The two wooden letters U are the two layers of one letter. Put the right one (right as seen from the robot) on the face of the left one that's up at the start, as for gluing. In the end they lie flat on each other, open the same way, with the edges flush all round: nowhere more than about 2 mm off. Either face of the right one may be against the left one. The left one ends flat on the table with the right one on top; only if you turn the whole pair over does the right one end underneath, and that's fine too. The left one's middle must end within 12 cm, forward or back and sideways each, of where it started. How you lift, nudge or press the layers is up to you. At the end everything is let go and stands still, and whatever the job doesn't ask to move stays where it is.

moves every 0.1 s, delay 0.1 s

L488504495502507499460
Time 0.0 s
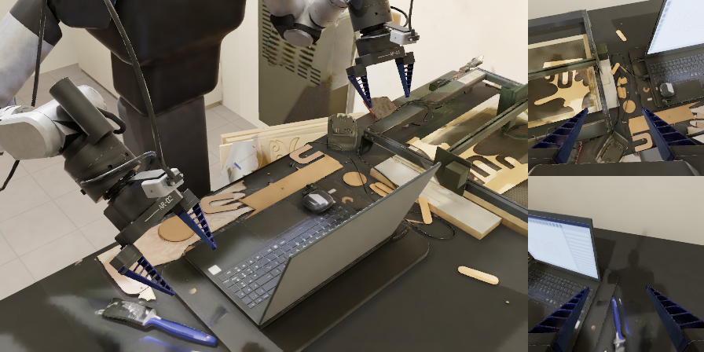C536 R472651394569560460448502414103e372622456 L569651519526582449412499453103e526631596

L476508491505514498460
L460513485508523496460e512484512
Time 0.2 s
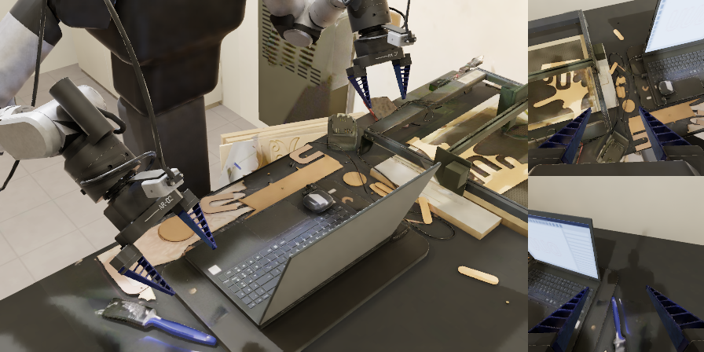C536 R472651394569560460448502414103e372622456 L565652517523583449408501461071e527630597

L450517482511528495462e520479511
L444520482512530496474
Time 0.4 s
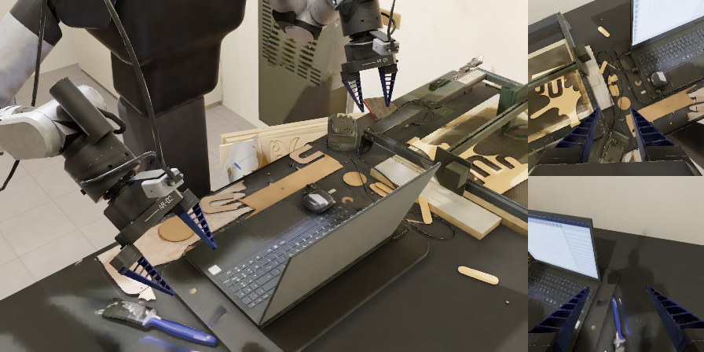C536 R472651394569560460448502414103e372622456 L555656514516586451402507480045e530627598

L445518480511531495489
L447517480511531495500e530486475
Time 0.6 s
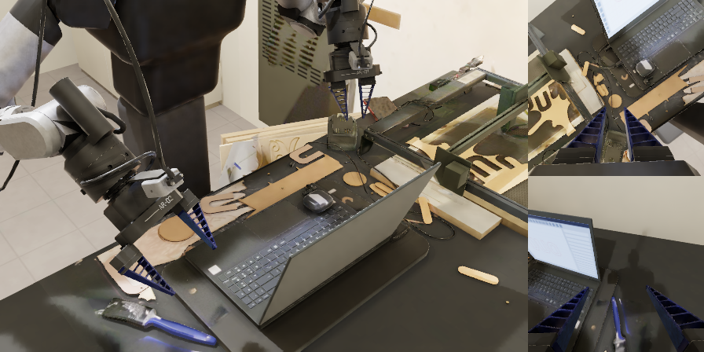C536 R472651394569560460448502414103e372622456 L544659510509589455401511502034e535625595

L446517480511531495500e533485466
L447517481511531495500
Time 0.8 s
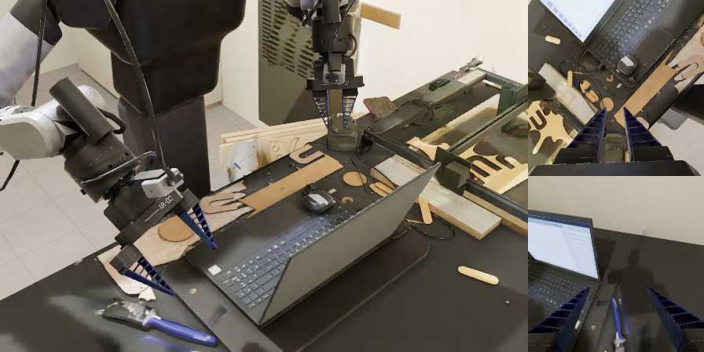C536 R472651394569560460448502414103e372622456 L533663506503592461404514525034e540623588

L446517481511531495500
L447517480511531495500e513498436
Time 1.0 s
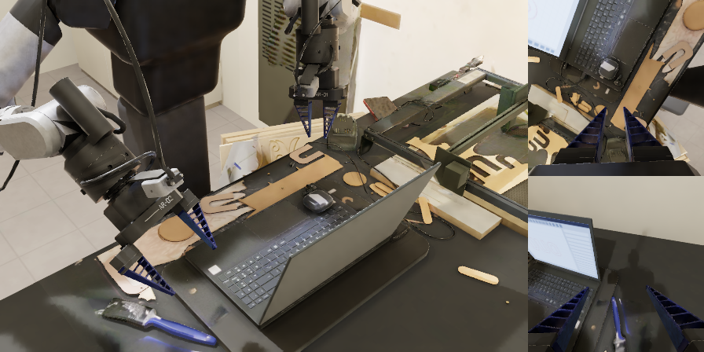C536 R472651394569560460448502414103e372622456 L524666503500594466410515541034e543623580

L448518481511531495500e508494432
L449518481511531494500
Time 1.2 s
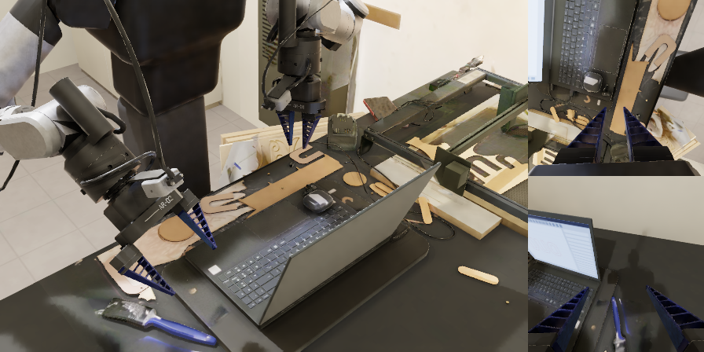C536 R472651394569560460448502414103e372622456 L511670498496597476426513565034e544623563

L449518481511530494500
L448518481511530494500e481490429
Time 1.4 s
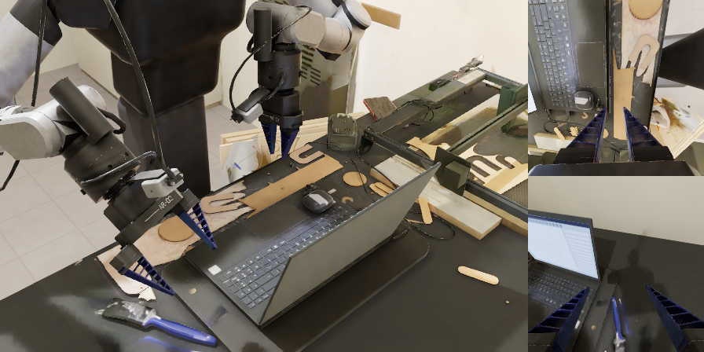C536 R472651394569560460448502414103e372622456 L500674495495599484442510581034e541623549

L449520481512530494500e476484430
L453529481509525494500
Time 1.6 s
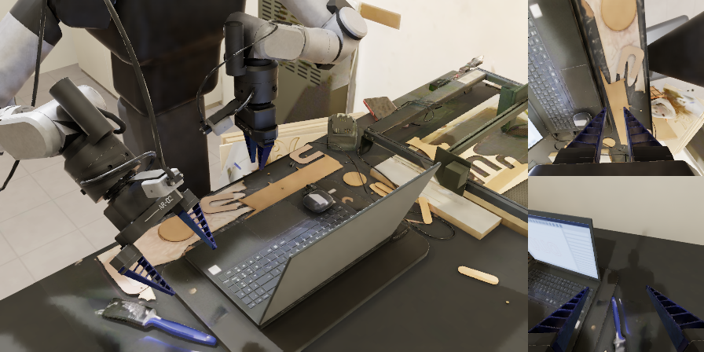C536 R472651394569560460448502414103e372622456 L488677491497600493462505592034e535621535

L454539482507519496500
L467540489505510498500e472497472
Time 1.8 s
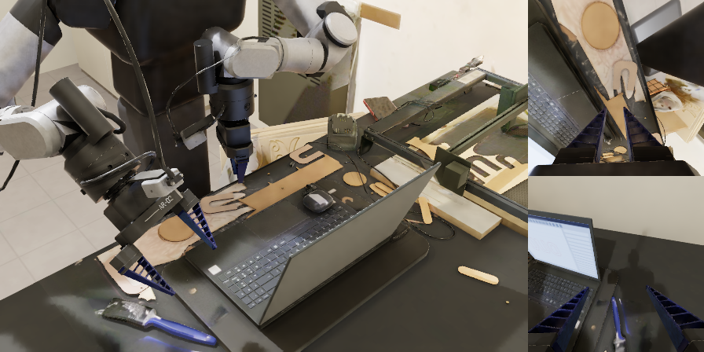C536 R472651394569560460448502414103e372622456 L478685487498600498476501597034e528621526

L480535492502502498500e484494482
L495520496
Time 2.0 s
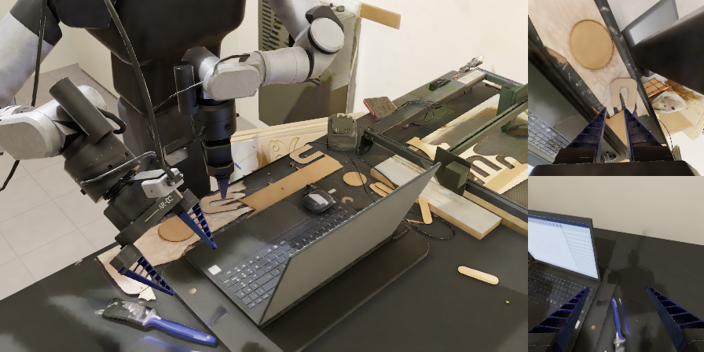C536 R472651394569560460448502414103e372622456 L474690486499600500478500598034e524621523

L498506500
L502501500
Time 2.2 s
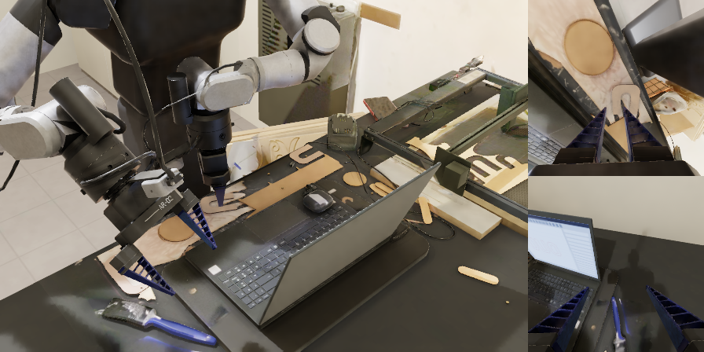C536 R472651394569560460448502414103e372622456 L473694485500600500478500598034e523620521

L501500500
hold
L501502500
L501503501
L501504501e505490495
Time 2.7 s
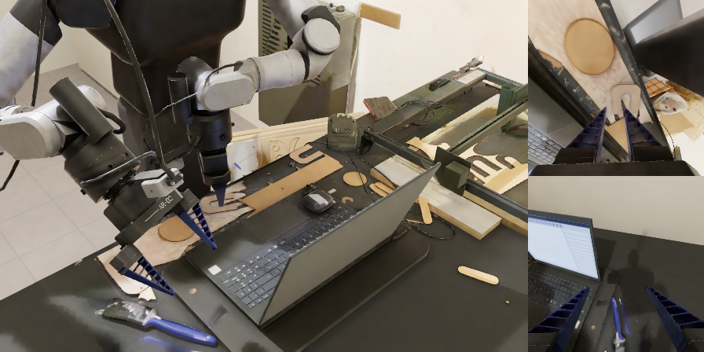C536 R472651394569560460448502414103e372622456 L473694485500600500478500598034e523620521

L501504502e506488494
L504502500
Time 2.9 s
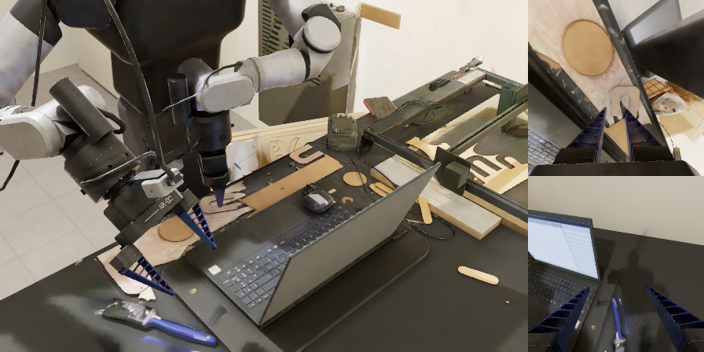C536 R472651394569560460448502414103e372622456 L473695486500600500478500598034e524619520

L502503501
L501504501
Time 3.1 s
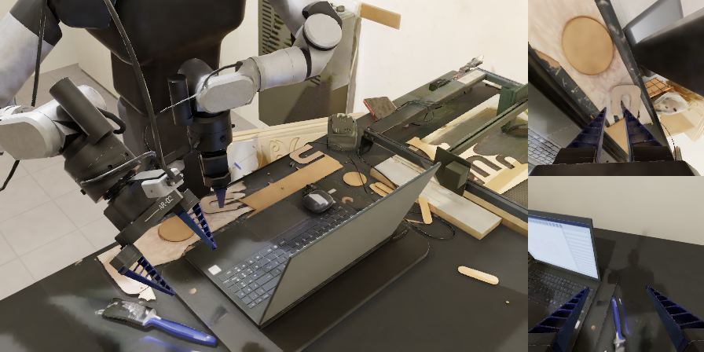C536 R472651394569560460448502414103e372622456 L473695486500600500478500598034e524617520

L502504501e504493497
L502504502e504491496
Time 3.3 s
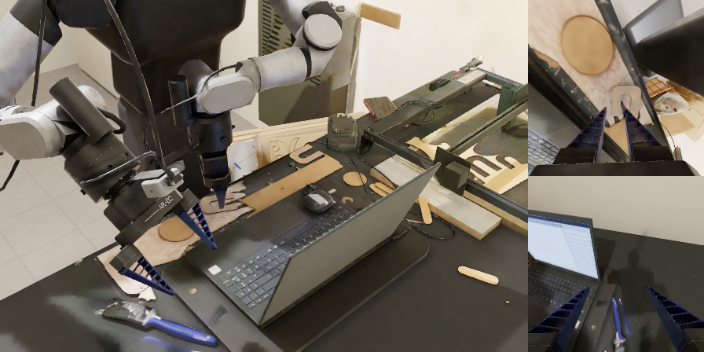C536 R472651394569560460448502414103e372622456 L473696486499600500478500598034e524616519

L503502500
L502503501
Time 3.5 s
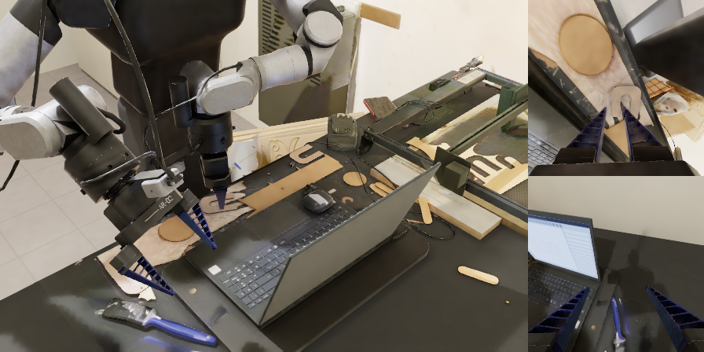C536 R472651394569560460448502414103e372622456 L473696486500600500478500598034e525615519

L501503501
L501504502
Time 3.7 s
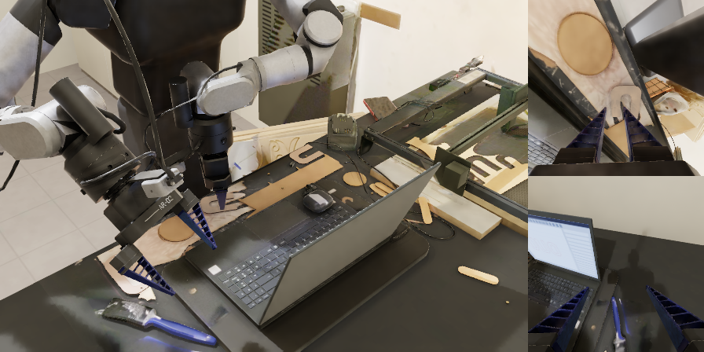C536 R472651394569560460448502414103e372622456 L473697486500600500478500598034e525615519

L501504502
L502503502
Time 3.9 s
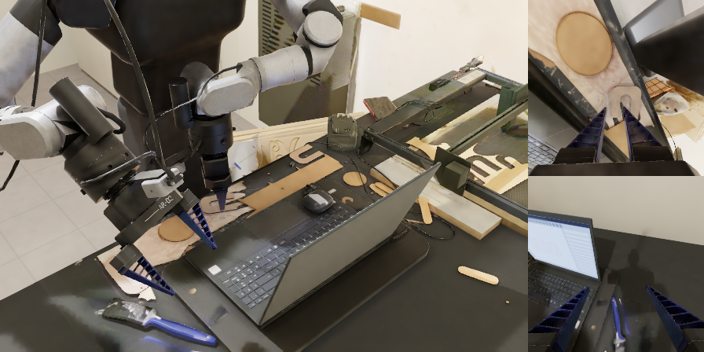C536 R472651394569560460448502414103e372622456 L473697486500600500478500598034e525616519

L502504501
L501504500
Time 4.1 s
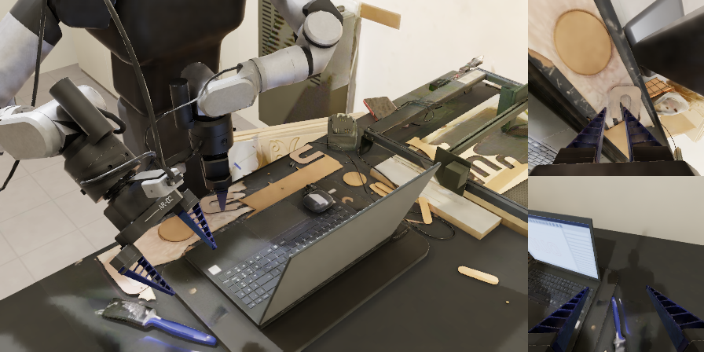C536 R472651394569560460448502414103e372622456 L474698486500600500478500598034e525616519

L500505501e501497498
L500504501e501496498
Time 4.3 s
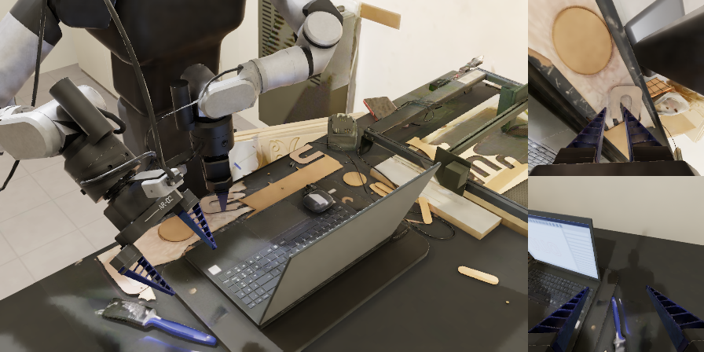C536 R472651394569560460448502414103e372622456 L474699486500600500478500598034e525615519

L501503500
L501503500
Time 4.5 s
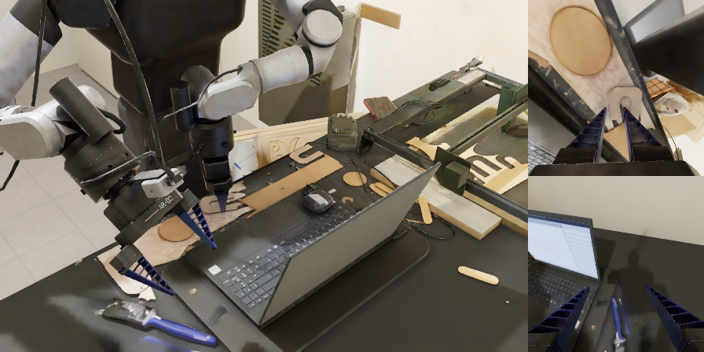C536 R472651394569560460448502414103e372622456 L474699486500600500478500598034e525615519

L500503500
L500503500
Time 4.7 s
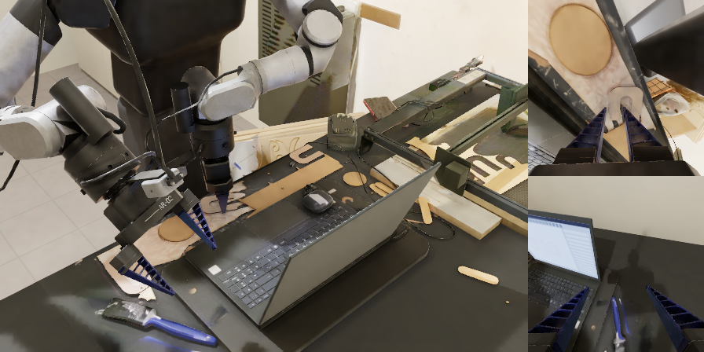C536 R472651394569560460448502414103e372622456 L474700486500600500478500598034e525615518

L500503501
L500504501
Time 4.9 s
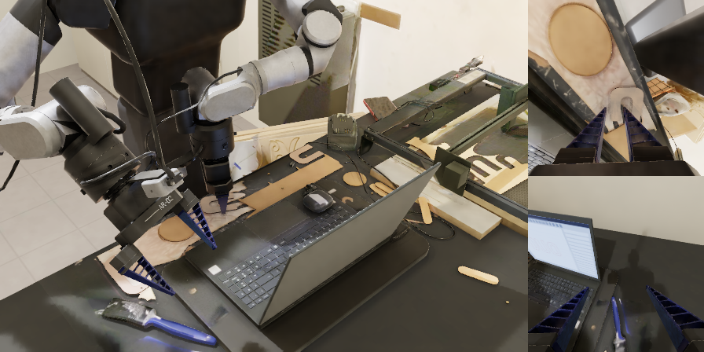C536 R472651394569560460448502414103e372622456 L474700486500600500478500598034e525615518

L500504501
L500500500
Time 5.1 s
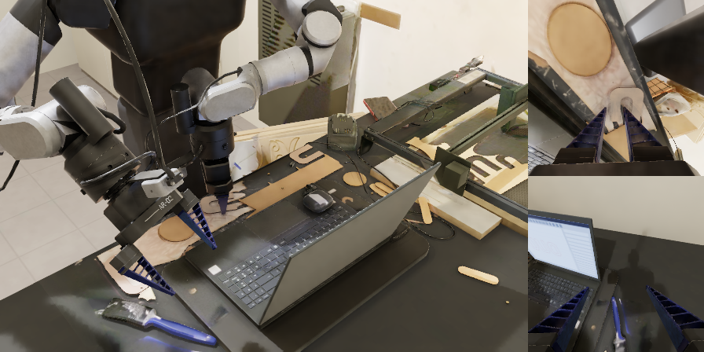C536 R472651394569560460448502414103e372622456 L474700486500600500478500598034e525615519

hold
L500499500
L500499500
hold
L500500500
L500501500
L500501500500500500467
L500501500500500500467
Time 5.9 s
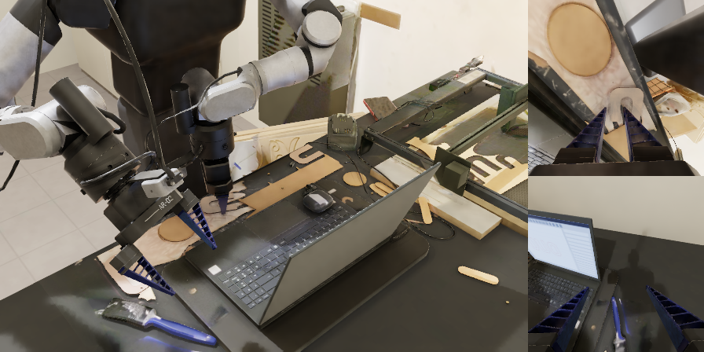C536 R472651394569560460448502414103e372622456 L474700486500600500478500598027e525615518

L500501500500500500480
L500501500500500500484
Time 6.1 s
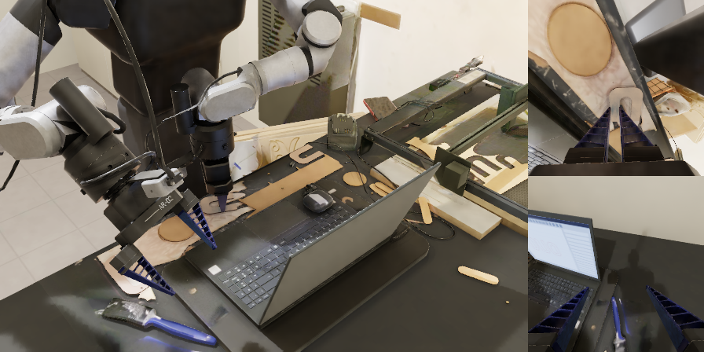C536 R472651394569560460448502414103e372622456 L474700486500600500478500598018e525615518

L500501501500500500484
L500501501500500500484
L500486501
L500471501
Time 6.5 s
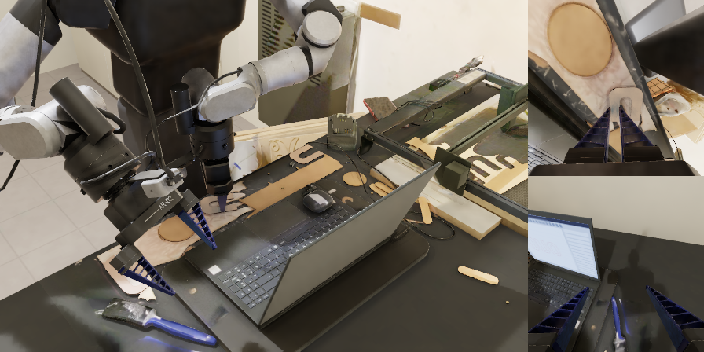C536 R472651394569560460448502414103e372622456 L474700487500600500478500598018e525615518

L513459508499498500490
L526456519499495500490
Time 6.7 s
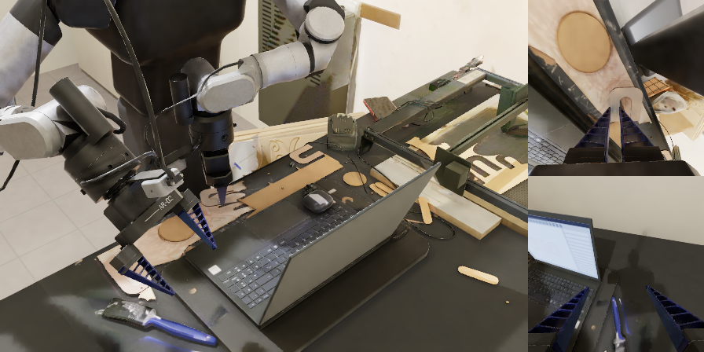C536 R472651394569560460448502414103e372622456 L475693488500600500477500597018e528612518

L539470531500493500490
L545485537499492500490e545482539
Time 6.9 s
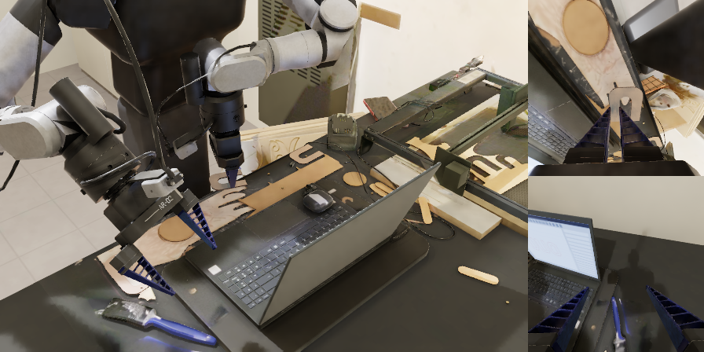C536 R472651394569560460448502414103e372622456 L484684493500600500471500596018e537608524

L550496543500490500490e544483550
L549499544501490500490
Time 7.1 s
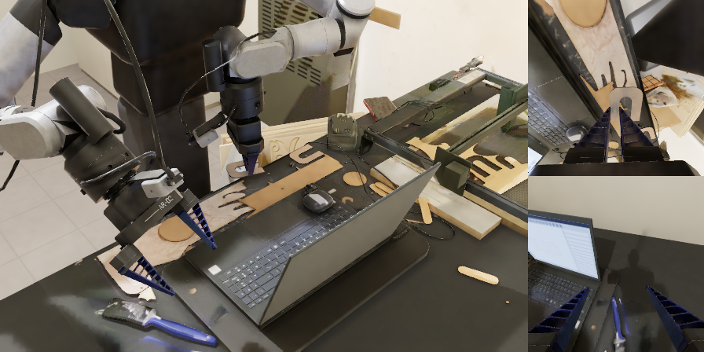C536 R472651394569560460448502414103e372622456 L495683502501600499464501593018e546605534

L549500544501490500490
L548499544500490501490
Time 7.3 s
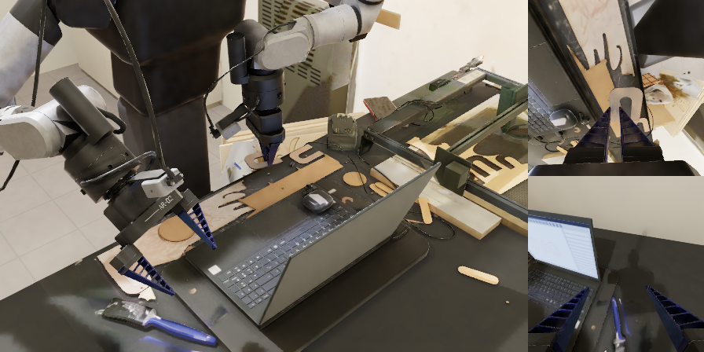C536 R472651394569560460448502414103e372622456 L505683510501600500457500590018e553601546

L548499544500490501490
L549500543500490500490
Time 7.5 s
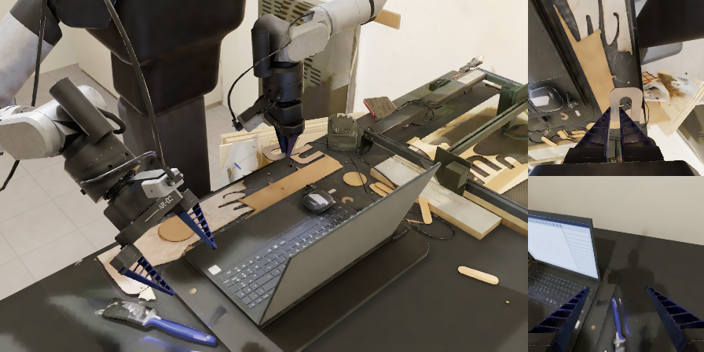C536 R472651394569560460448502414103e372622456 L516683519500600500451500587018e558595560

L549504542500490500490e502475568
L548509541500490500490e495476562
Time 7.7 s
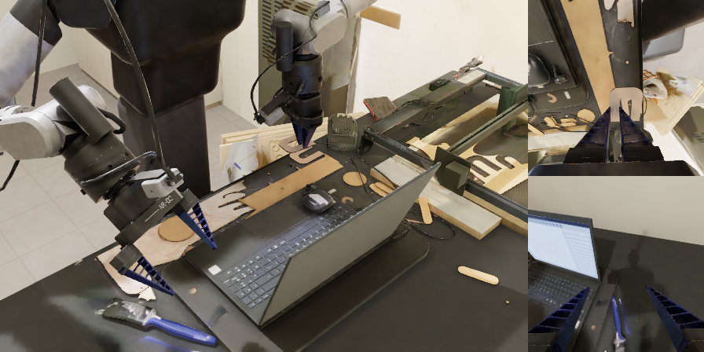C536 R472651394569560460448502414103e372622456 L526684527500600500446500584018e559590574

L531520527500493500490
L514529513501496499490
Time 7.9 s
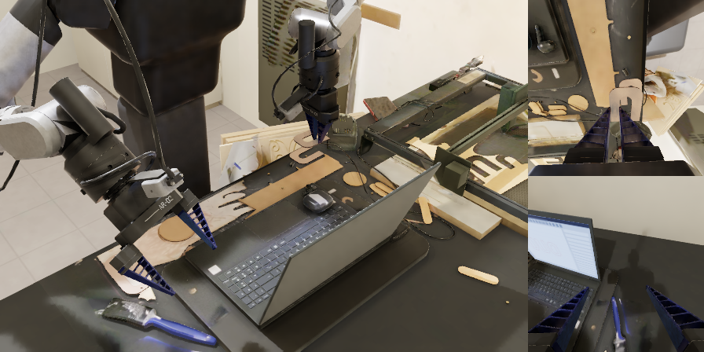C536 R472651394569560460448502414103e372622456 L534687533501600499441501581018e559588582

L501520505
L500507503
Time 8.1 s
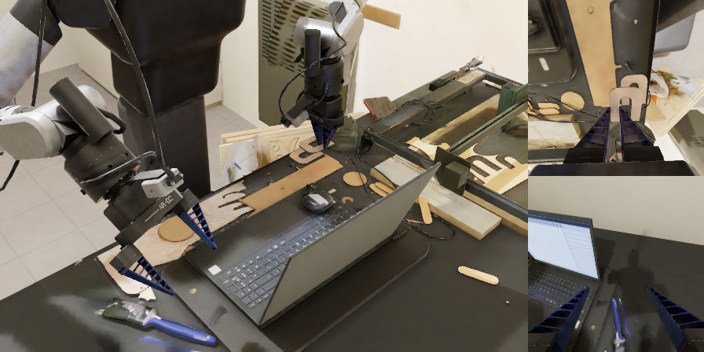C536 R472651394569560460448502414103e372622456 L534692534501600500440500580018e558589583

hold
hold
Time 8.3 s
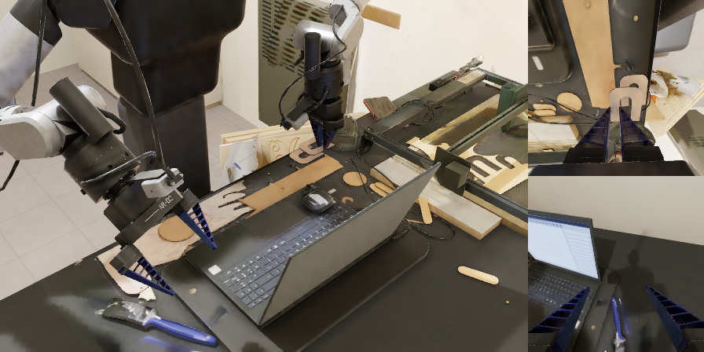C536 R472651394569560460448502414103e372622456 L534692534501600500440500580018e558590583

hold
L495506502500499501490
L491512505500498501490
L489515507500497500490
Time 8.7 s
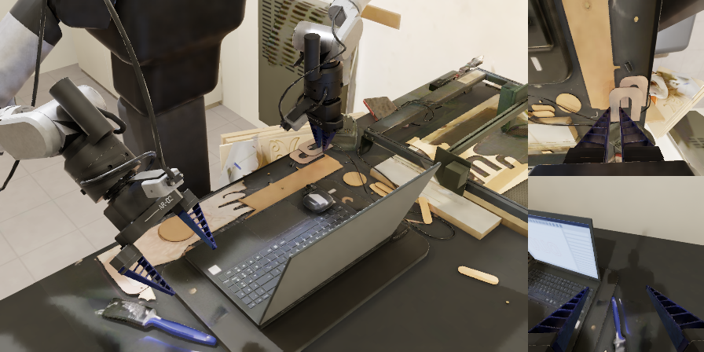C536 R472651394569560460448502414103e372622456 L533694535500600500439500579018e558592583

L489515507500497500490
L491511506
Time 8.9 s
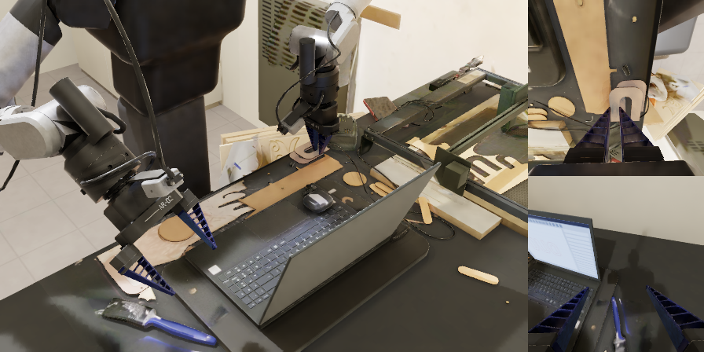C536 R472651394569560460448502414103e372622456 L531697536501600500437501578018e557594583

L494508504500499500490
L496505502
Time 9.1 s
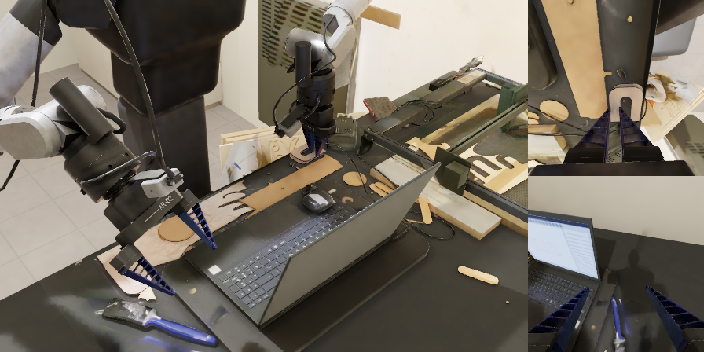C536 R472651394569560460448502414103e372622456 L530699537501600499436501577018e557596583

L497503502
hold
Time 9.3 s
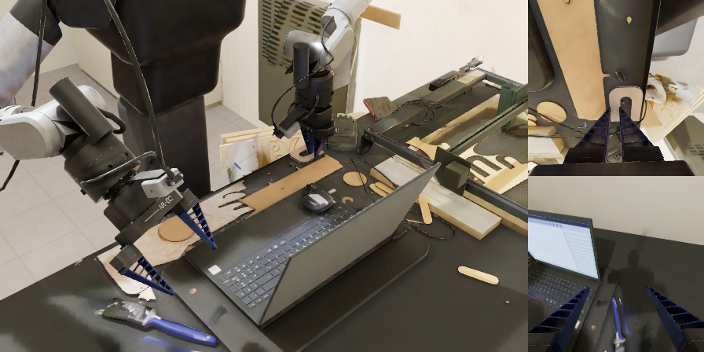C536 R472651394569560460448502414103e372622456 L529700537501600499436501577018e557596583

hold
hold
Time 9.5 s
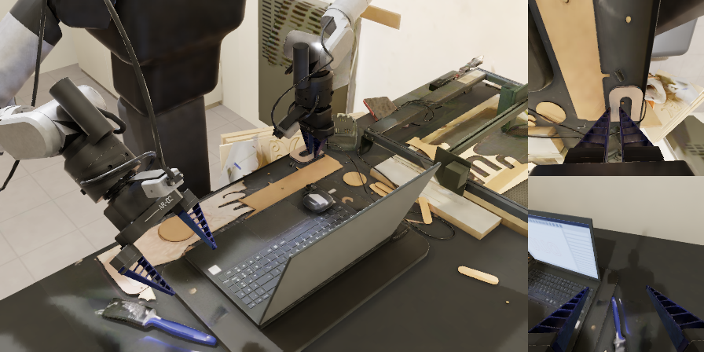C536 R472651394569560460448502414103e372622456 L529700537500600500436501577018e557596583

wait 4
L500500500500499500514
L500500500500499500511
L500500500500500500509
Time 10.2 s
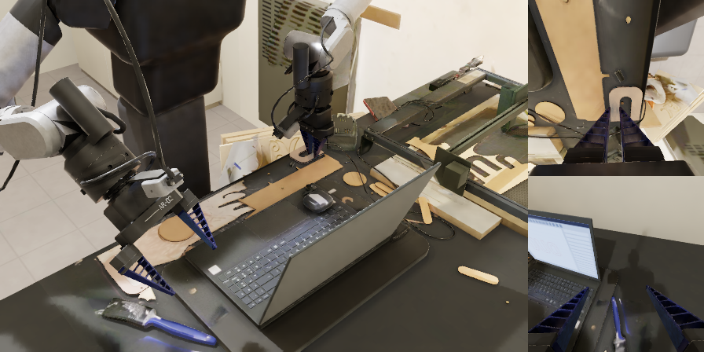C536 R472651394569560460448502414103e372622456 L529700537500600500436501577028e557596583

hold
hold
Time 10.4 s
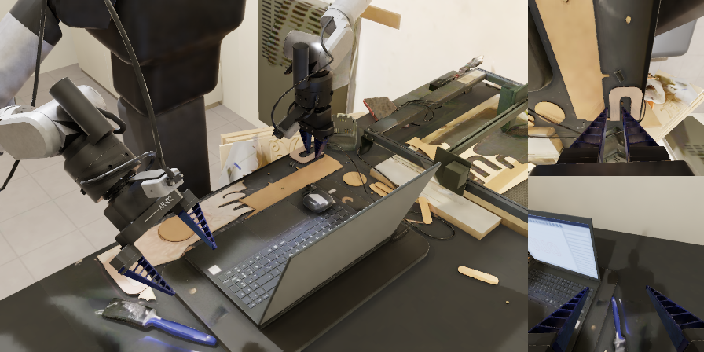C536 R472651394569560460448502414103e372622456 L529700537500600500436501577028e557596583

hold
L500495500
L500491500
L501483499
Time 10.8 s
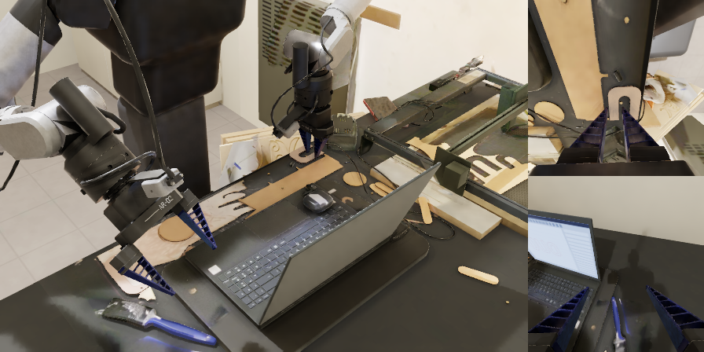C536 R472651394569560460448502414103e372622456 L529699538500600500436500577028e557595584

L501479498
L501479497
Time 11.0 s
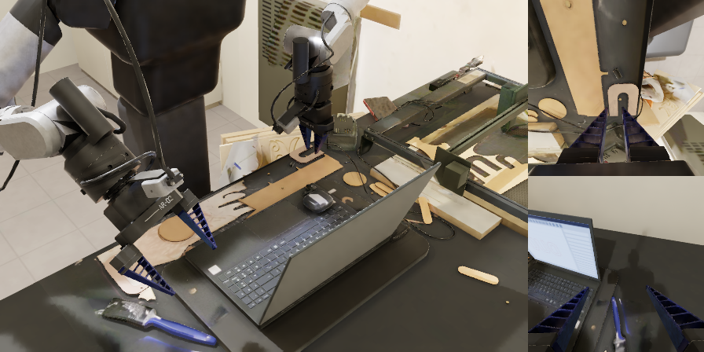C536 R472651394569560460448502414103e372622456 L529696538500600500436500577028e557594584

L501481498
L501486498
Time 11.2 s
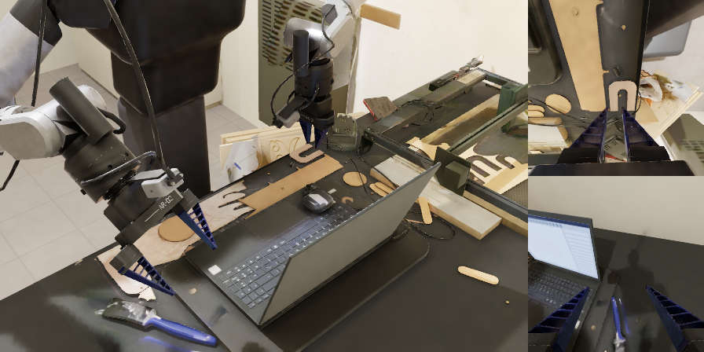C536 R472651394569560460448502414103e372622456 L529691538500600500436500577028e558591584

L501491498
L501495498
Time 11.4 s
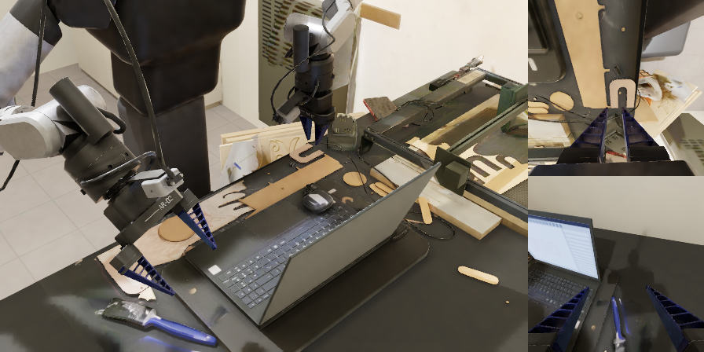C536 R472651394569560460448502414103e372622456 L529689537500600500436500577028e558590585

L502497499
L501499499
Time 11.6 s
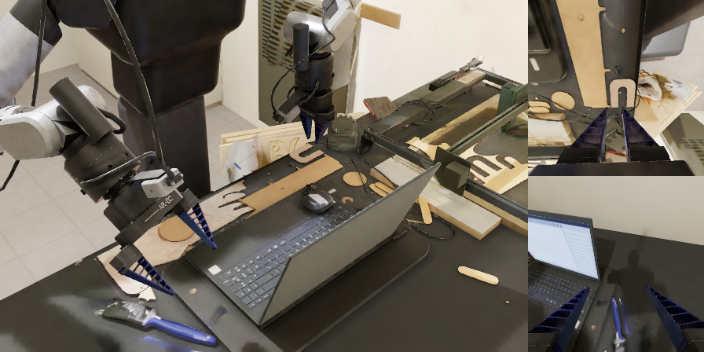C536 R472651394569560460448502414103e372622456 L529689537500600500436500577028e558589585

hold
hold
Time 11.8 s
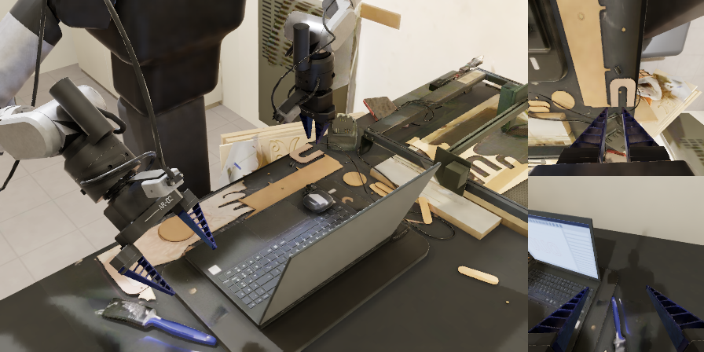C536 R472651394569560460448502414103e372622456 L529689537500600500436500577028e558589585

hold
hold
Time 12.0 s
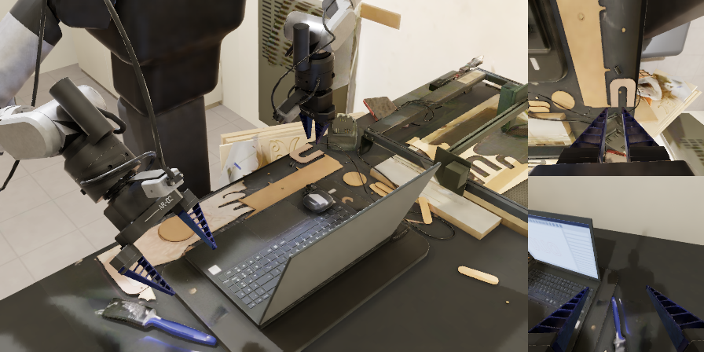C536 R472651394569560460448502414103e372622456 L529689537500600500436500577028e558589585

hold
hold
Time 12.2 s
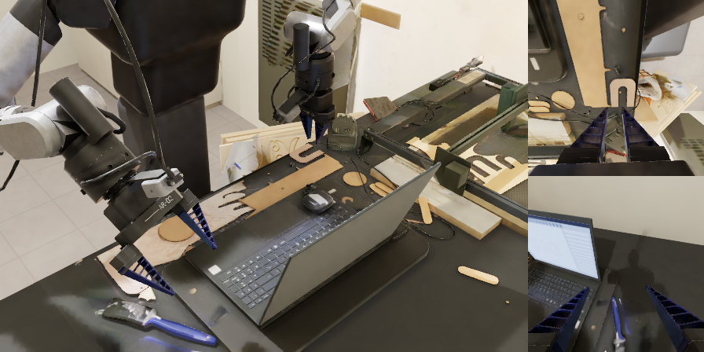C536 R472651394569560460448502414103e372622456 L529689537500600500436500577028e558589585

hold
hold
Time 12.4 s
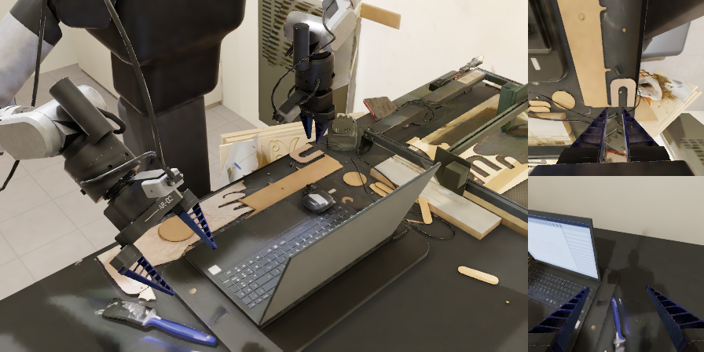C536 R472651394569560460448502414103e372622456 L529689537500600500436500577028e558589585

hold
hold
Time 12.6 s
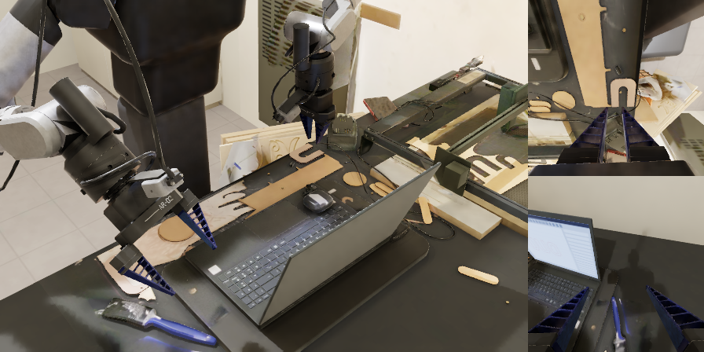C536 R472651394569560460448502414103e372622456 L529689537500600500436500577028e558589585

hold
hold
